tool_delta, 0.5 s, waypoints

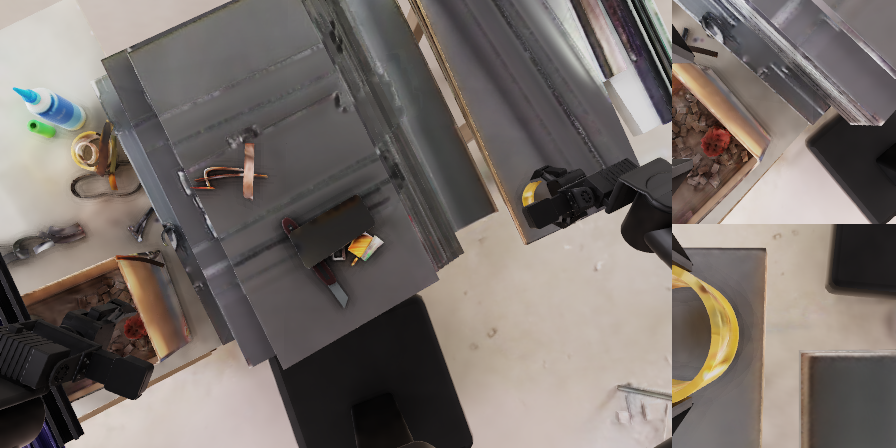R 475 1015 91, -8 100 -2, -43 -1 90, 87. L -332 808 -149, 12 99 -4, -35 0 -94, 70. Camera 1133, 3 100 4, 100 -3 0

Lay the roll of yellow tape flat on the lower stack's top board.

R497486510501502504483 L500500500500500500501
